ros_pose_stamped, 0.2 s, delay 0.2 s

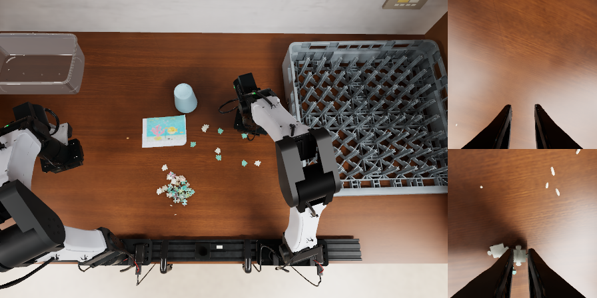R 380 -142 19, 13 -5 -99, -20 -98 2, 16. L 245 378 71, 0 1 -100, 35 -94 -1, 23. Camera 32 -45 885, 30 -1 -95, 0 -100 1
right_pose: {position: {x: 0.3796, y: -0.1418, z: 0.0186}, orientation: {x: 0.992, y: -0.101, z: 0.069, w: 0.017}}
right_gripper: {position: 0.0159}
left_pose: {position: {x: 0.2454, y: 0.3784, z: 0.0714}, orientation: {x: -0.984, y: -0.176, z: 0.000, w: 0.007}}
left_gripper: {position: 0.0234}

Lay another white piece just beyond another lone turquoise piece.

right_pose: {position: {x: 0.3848, y: -0.1376, z: 0.0404}, orientation: {x: 0.991, y: -0.100, z: 0.084, w: 0.008}}
right_gripper: {position: 0.0354}
left_pose: {position: {x: 0.2453, y: 0.3782, z: 0.0712}, orientation: {x: -0.984, y: -0.176, z: 0.000, w: 0.007}}
